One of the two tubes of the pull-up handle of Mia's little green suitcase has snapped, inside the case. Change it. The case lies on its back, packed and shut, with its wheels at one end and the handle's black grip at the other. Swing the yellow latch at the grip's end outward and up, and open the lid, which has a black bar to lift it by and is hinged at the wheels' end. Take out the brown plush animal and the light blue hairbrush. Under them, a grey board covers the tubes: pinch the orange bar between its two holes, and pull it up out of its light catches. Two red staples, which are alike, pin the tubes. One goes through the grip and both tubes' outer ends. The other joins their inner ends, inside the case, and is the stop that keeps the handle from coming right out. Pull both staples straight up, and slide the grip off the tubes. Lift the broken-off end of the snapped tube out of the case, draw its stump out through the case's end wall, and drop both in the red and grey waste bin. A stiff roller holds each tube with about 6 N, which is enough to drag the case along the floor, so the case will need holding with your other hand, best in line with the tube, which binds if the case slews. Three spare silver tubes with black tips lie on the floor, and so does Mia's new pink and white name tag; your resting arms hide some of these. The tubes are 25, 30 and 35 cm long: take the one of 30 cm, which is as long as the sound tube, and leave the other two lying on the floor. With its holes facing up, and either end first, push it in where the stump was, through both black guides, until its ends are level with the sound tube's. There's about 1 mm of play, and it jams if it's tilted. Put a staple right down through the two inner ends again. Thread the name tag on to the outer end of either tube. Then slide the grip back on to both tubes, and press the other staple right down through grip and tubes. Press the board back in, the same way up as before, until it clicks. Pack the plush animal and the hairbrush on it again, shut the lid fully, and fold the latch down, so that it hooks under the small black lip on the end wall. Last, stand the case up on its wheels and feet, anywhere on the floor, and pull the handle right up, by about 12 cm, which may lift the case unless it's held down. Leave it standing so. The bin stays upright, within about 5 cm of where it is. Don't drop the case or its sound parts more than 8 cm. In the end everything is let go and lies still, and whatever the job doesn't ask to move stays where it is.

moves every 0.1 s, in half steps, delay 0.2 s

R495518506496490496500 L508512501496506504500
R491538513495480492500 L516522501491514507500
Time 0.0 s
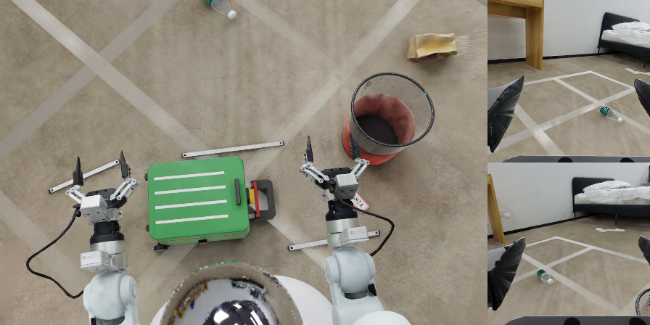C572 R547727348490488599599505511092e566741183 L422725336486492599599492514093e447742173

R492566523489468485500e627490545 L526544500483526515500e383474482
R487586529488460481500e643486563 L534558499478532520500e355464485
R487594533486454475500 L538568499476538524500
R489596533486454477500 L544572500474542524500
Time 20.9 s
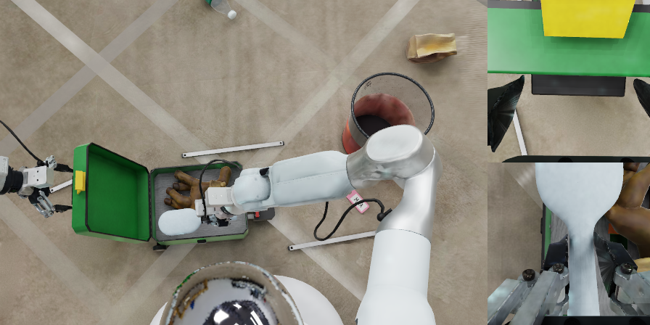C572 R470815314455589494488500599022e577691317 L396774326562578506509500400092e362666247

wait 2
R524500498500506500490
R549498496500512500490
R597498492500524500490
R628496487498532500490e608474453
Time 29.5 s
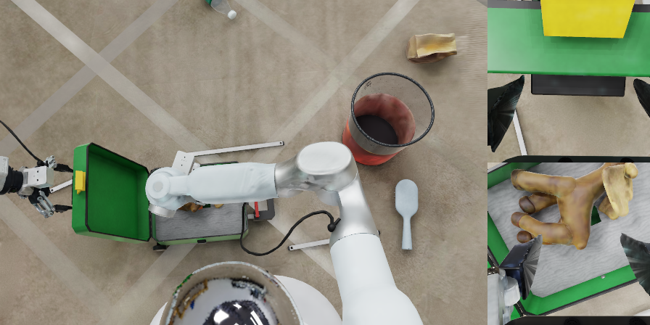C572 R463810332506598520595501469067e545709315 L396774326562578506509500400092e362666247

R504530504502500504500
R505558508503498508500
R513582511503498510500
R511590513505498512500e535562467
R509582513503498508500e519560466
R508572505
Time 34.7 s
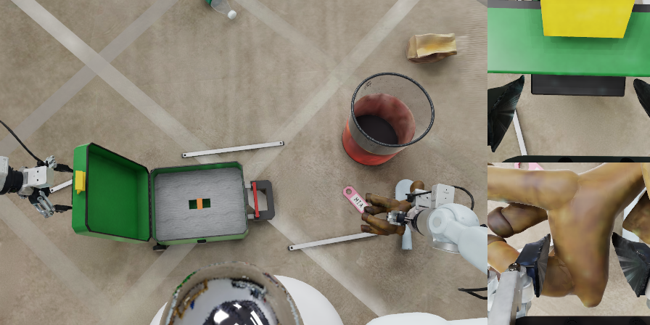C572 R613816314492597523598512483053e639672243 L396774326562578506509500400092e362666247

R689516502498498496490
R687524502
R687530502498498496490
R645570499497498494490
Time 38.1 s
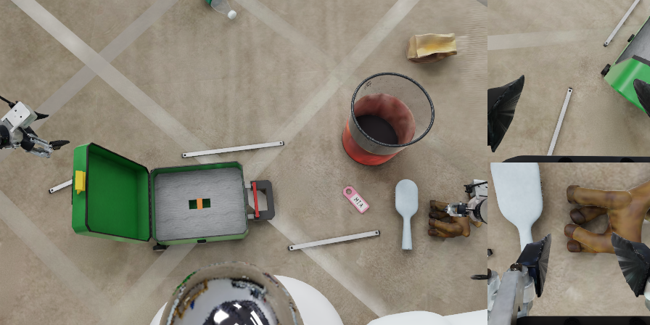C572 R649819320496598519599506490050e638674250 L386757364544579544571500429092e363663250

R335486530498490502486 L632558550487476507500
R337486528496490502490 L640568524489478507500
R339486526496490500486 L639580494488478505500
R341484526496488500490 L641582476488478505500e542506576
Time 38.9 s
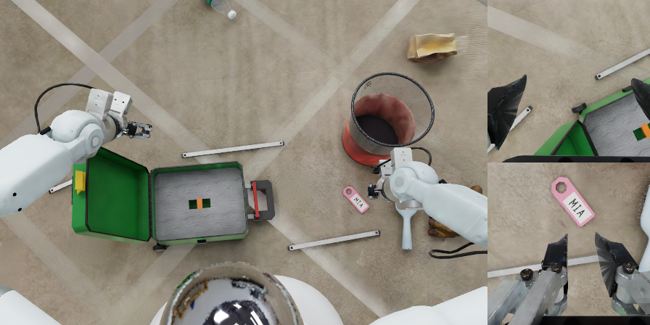C572 R589814331498599514600502500023e633678267 L430781374516588544595499467083e376665276

R363488524498490500500e439506599 L587576405480476502468
R384490520496490498500 L585576401480476502478e548536550
R425494513498494498500 L583576399480476502482e552542549
R455494514 L577578398480476504492
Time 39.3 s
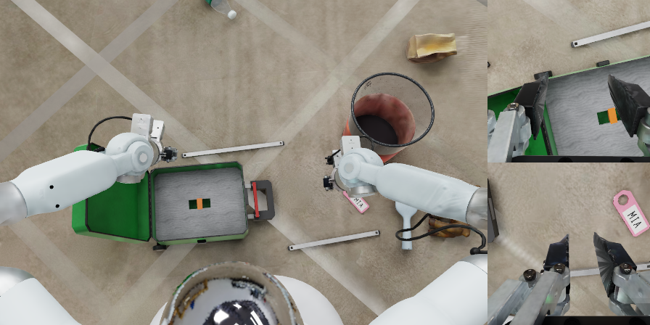C572 R561811336498599511600501506021e623681285 L447797357506594533599498487047e384673286

R475498506 L566566413482480502500
R471498506498498500500 L558552429486484501500
R482500502 L536534457492488501500
R494500501 L523524472494494501500
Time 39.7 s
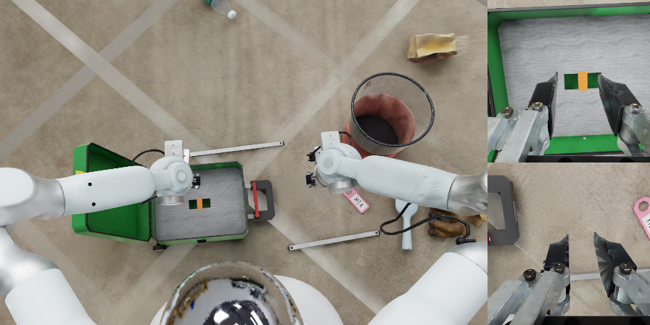C572 R551810338499599511600500508021e617682292 L461811339500598521600499504035e394682295

Re495492508 L509510493
Re495492508 L504502498
hold
hold
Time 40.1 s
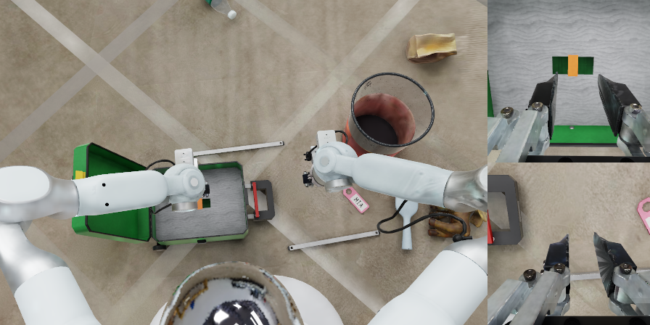C572 R550810338499599510600500509021e616682294 L465815334498598517600500508035e397686297

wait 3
L500532496
L501562494
L499598488
L497612490
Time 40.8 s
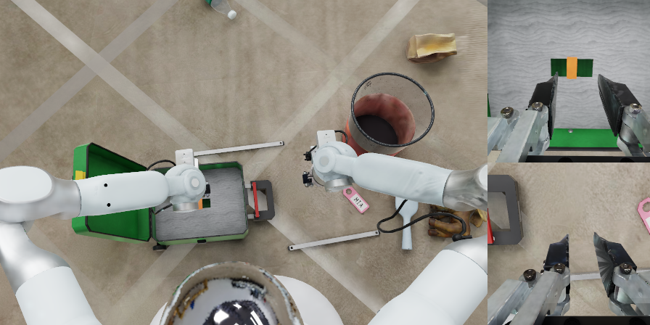C572 R550810338499599510600500509021e616682294 L466818334499598518600500508035e399688297

L495598492
L492574495
L496554504
L496550500
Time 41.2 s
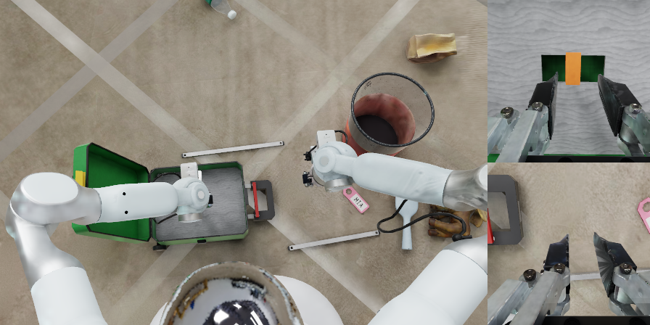C572 R550810338499599510600500509021e616682294 L466837332499598517600500508035e404699297

L496530502500500500465
L496512502500500500466
L498500502500500500475
L500500500500500500485
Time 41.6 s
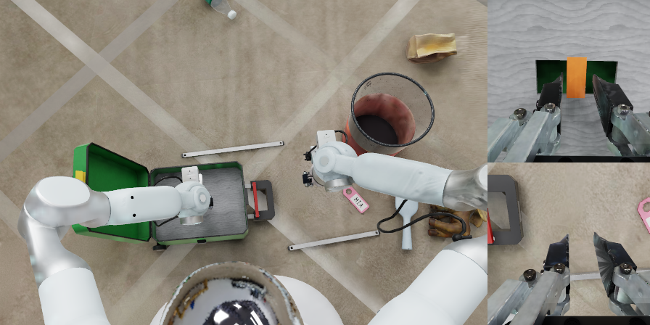C572 R550810338499599510600500509021e616682294 L465844332498598517600500508021e407704297

L500500500500500500485
L500500500500500500485
L500488500
L500476500
L500464502
L502460502
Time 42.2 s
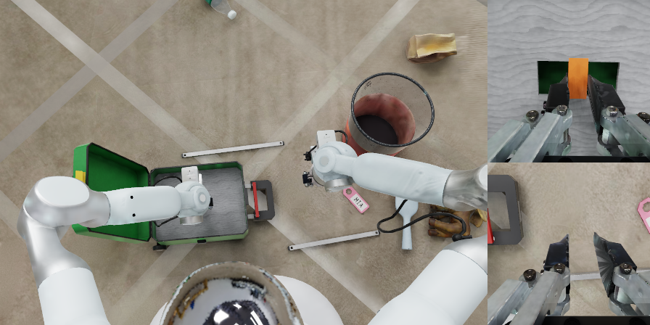C572 R550810338499599510600500509021e616682294 L465843331498598517600500508016e407704297

L504438502
L502418500
L504420502
L504436500
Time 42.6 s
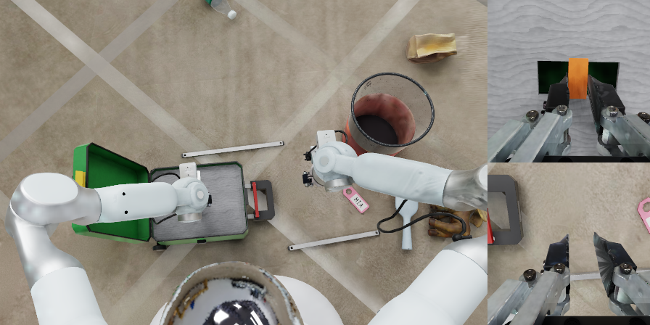C572 R550810338499599510600500509021e616682294 L465834332498598517600500509016e403698297

L504466498
L502488500
hold
hold
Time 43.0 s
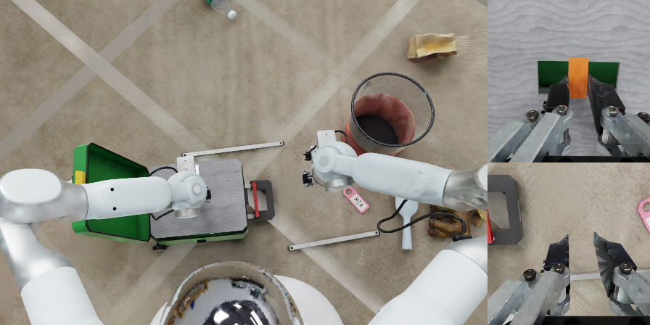C572 R550810338499599510600500509021e616682294 L465823332498598518600500508016e400691297

hold
L500482522506500501490
L500464546510500501490
L500434588518500500490
L500416616524500500490
L494404634528500502490
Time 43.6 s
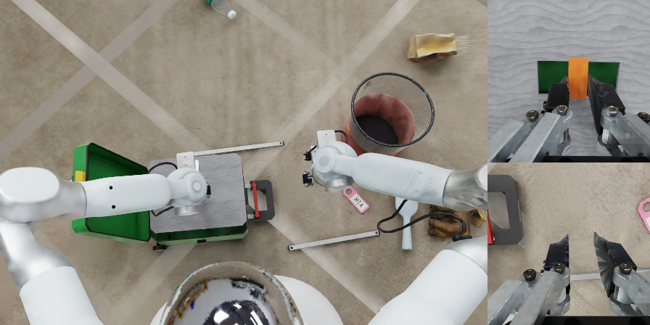C572 R550810338499599510600500509021e616682294 L465819338498598522600500508016e399689297

L492404636528500502490
L482408641530496503490
L469414644532492503490
L447426646534488505490
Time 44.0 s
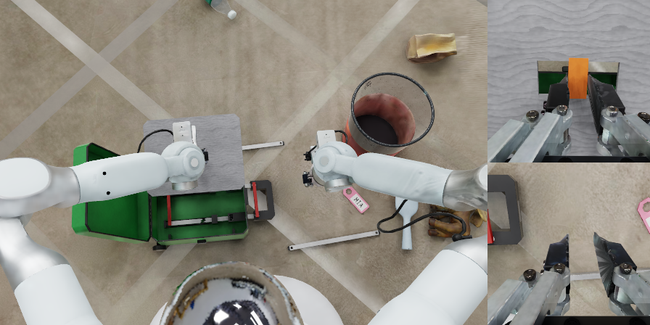C572 R550810338499599510600500509021e615682294 L464801363497592539600500508016e399681299

Re495490508 L431432647534484505490
Re493490507 L393446617532482505490
L364452590530480505490
L336470542512476503490
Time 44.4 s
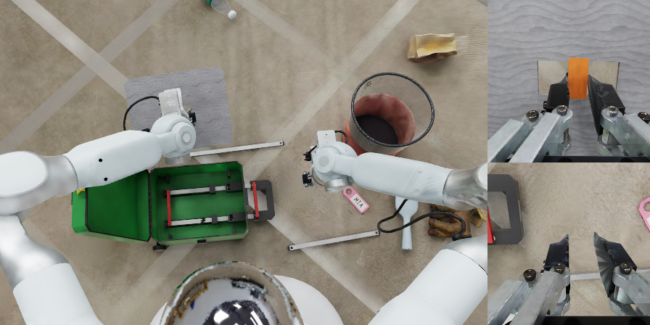C572 R550810338499599510600501509021e615681295 L453787390490581558599500517016e399677299

L332478511500476500490
L330480489496478498490
L332486473496480498490
L332490465496480498490
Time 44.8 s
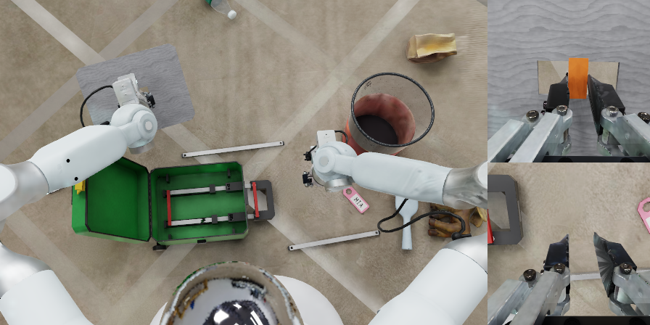C572 R550810338499599510600500509021e615680295 L421781397480576561595500532016e389675291

L336492466496480498490
R472510498 L335494461496480498490
R444522497500500504500 L333494457496480500490
R418534491497498506500 L345508434496478498490
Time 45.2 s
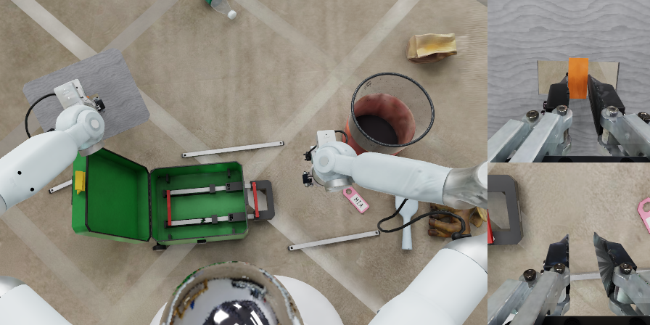C572 R549810339499599510600500508021e614681296 L388780390473579555590499544016e377672278

R416538491497500506500 L359520415494478497490
R409538490 L390542384489482493490
R411538490498500504500e436534541 L415552372485486487490
R409538490497500506500 L446564359485488485490
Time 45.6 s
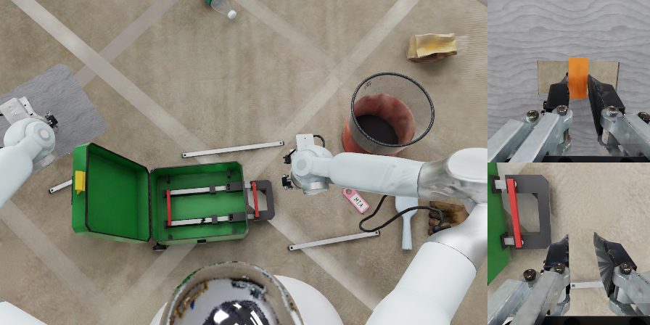C572 R534816337495599510600504508021e605686303 L358783375467582547582500557016e368671264

R412540492497500506500 L465568354485488487490
R432532492 L483578348485490487490
R452522494500500504500 L485578348485490487490
R480512498 L483576348485490487490
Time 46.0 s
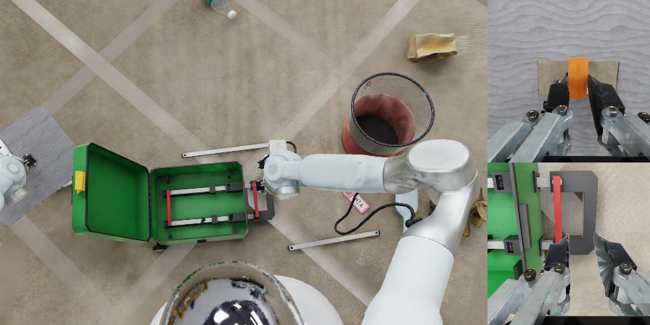C572 R516823336491599508599508508021e593693309 L347796346472589536576499565016e362673248

R494506497 L483576348485490487490
L483576348485490487490
L481576346485490487490
L479580350485488487490
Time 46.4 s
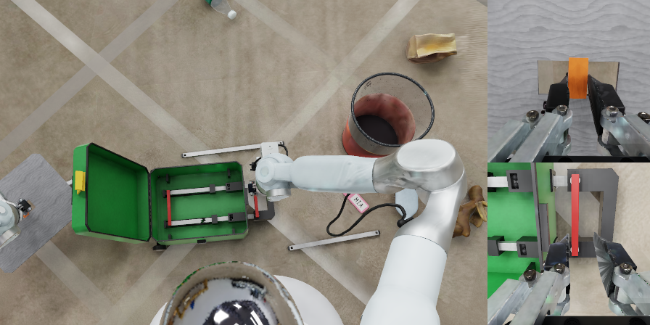C572 R511825335490599508599509508021e590696311 L343811316478594525571498570016e360674235

L475586351483488486490
L480604390489492493490
L481618424494496497490
L491612465
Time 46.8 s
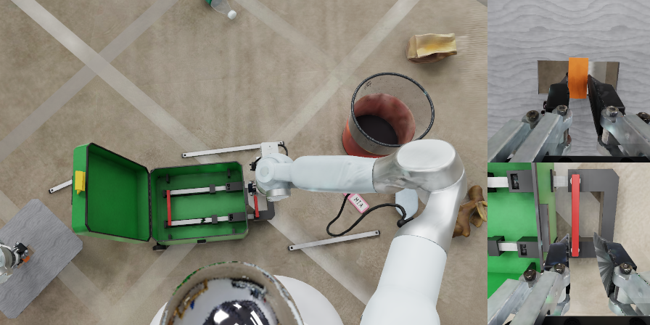C572 R511825335490599508599509508021e590696311 L340828288486598514565498576016e360677232

L484600480
L484564497
L488534499
L488516501
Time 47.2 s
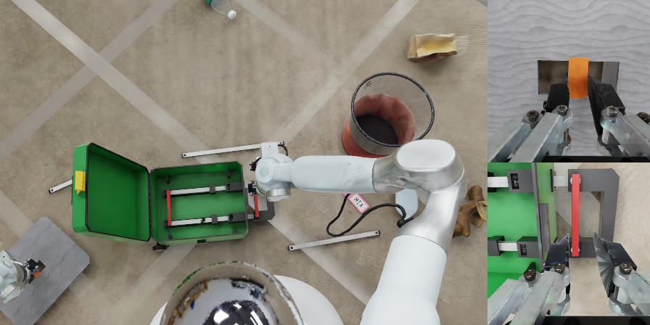C572 R511825335490599508599509508021e590696311 L340849281488599512565499576016e363688246

L498516504e503518492
L498508504500500502519e499512490
L496502500500498502519
L496500500500500500516
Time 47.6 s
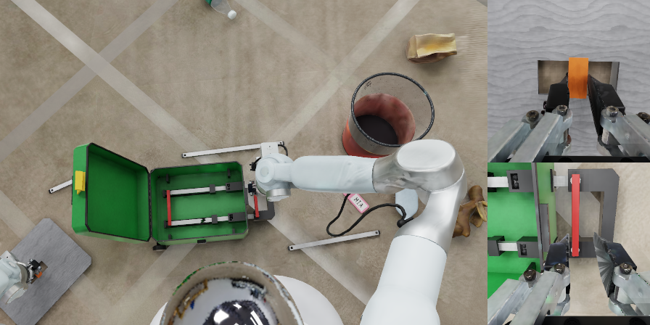C572 R511825335490599508599509508021e590696311 L339853281487598512565499576017e364692248

L498500498500500500506
hold
hold
hold
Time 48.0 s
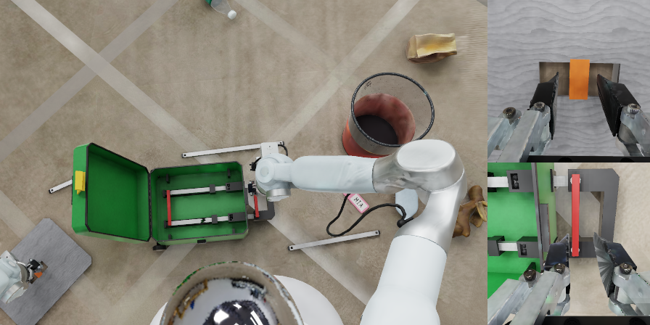C572 R511825335490599508599509508021e589697311 L338853281487598512565500576033e364693248

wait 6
R496538502
R492576503
R492592497
R496588500
R498568504
R500552502
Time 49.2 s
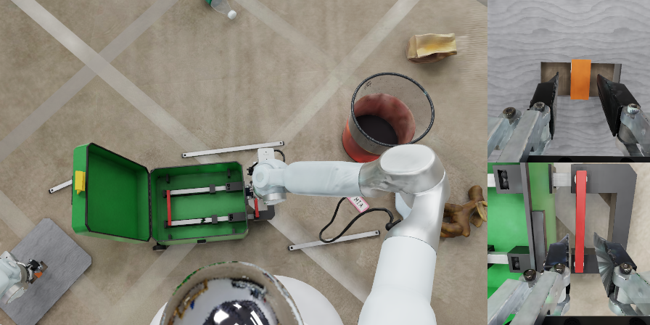C572 R509838335490599508599510509021e584703311 L338853281486598512565500576033e364693248

R500526504500500498479
R500508500500500500479
R500500500500500500487
R500500500500500500492
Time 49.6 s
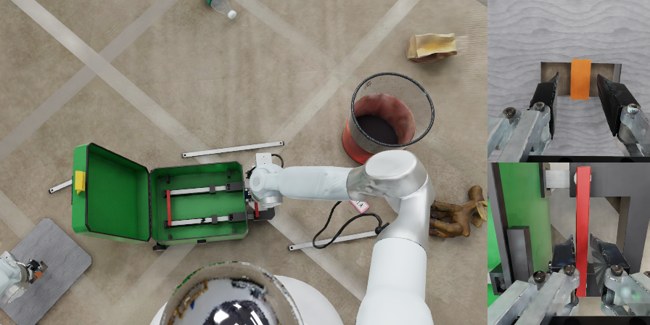C572 R509847336490599508599509508012e579709310 L338853281486598512565500576033e364693248

R500500500500500500492
R500500500500500500492
R502488500
R502478500
R502468502
R502466502
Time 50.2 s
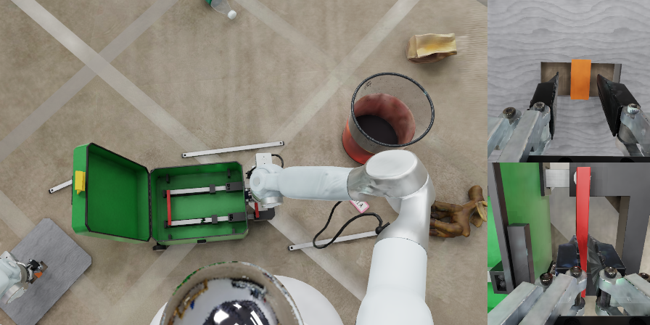C572 R509846335490599508599509509009e580708310 L338853281486598512565500576033e364693248

R502456502
R502448502
R498464504
R498484502
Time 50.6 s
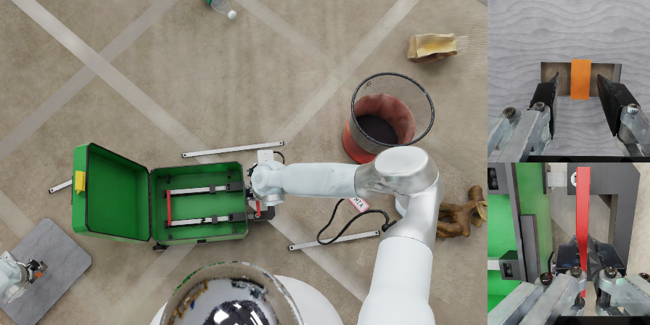C572 R510839336491599508599508508009e583705311 L338853281486598512565500576033e364693248

R498498496
hold
hold
hold
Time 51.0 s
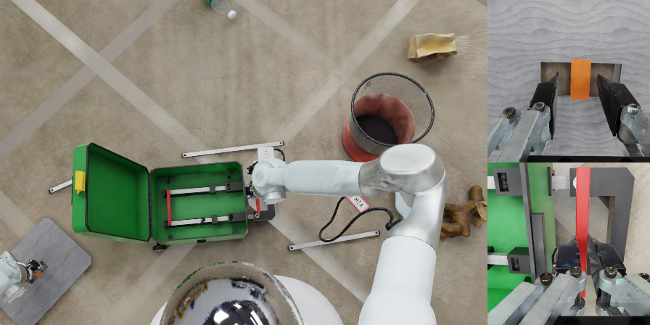C572 R510836336490599508599509509009e585702311 L338853281486598512565500576033e364693248

R502464498
R502432498
R479404508
R457396508500500500492
R410432522500498496492
R376472535503498494492 Le497504486
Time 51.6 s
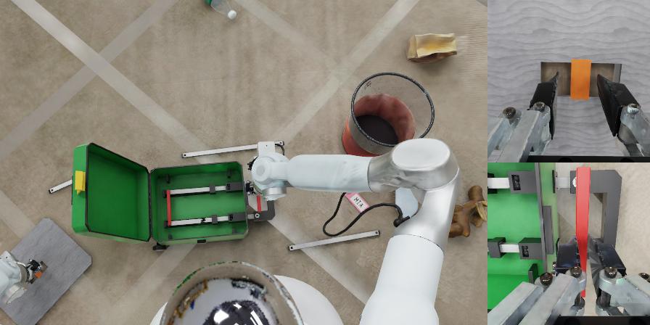C572 R509823336492599508599508507009e585697312 L338853281486598512565500576033e364693248

R360502538503498492492e368552523 Le497504484
R370514543503500490492e367564506
R399560531 L504464502
R429598526500502498492 L502428502
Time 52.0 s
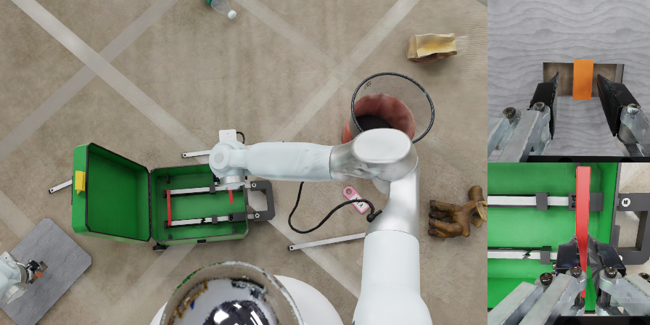C572 R486817342497600509600502509009e567699317 L338853281486598512565500576033e364692245

R481622514e431586462 L510392523
R499618506e452582456 L524378542
R508586499 L542384594508510499500
R506552501 L553398631512520503500
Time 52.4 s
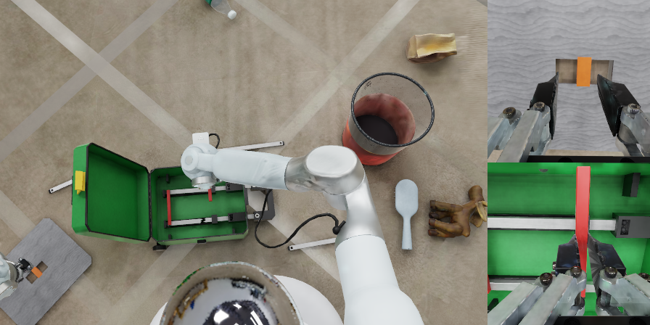C572 R473835346498600509600501510009e549713313 L337837281485598510565502576033e360682236

R499526506 L561410650514522503500
R502522500 L555418649512518503500
R500512500 L553422647510518505500
R500506500e501516490 L553420651511520507500
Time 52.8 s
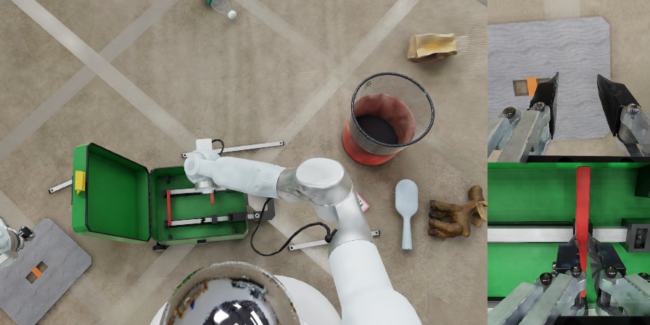C572 R474845346499600509600501508009e545720309 L345818304484597518573500569033e359676231

R498500500500500500514e505516490 L551420649512520505500
R500502496498502500512 L549420647510518505500
R500502500500500500509 L545418649511518507500
R502502500 L545418649511518507500
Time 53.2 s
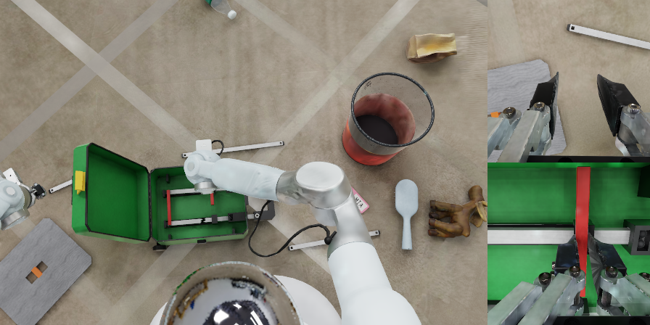C572 R474846346499600509600500508014e544722307 L356803333483595526581499558033e361676241

R502474498 L560424638511520507500
R502444498 L573426633511520507500
R500402502 L603438611510524505500
R504378500e562462524 L624444597510528505500
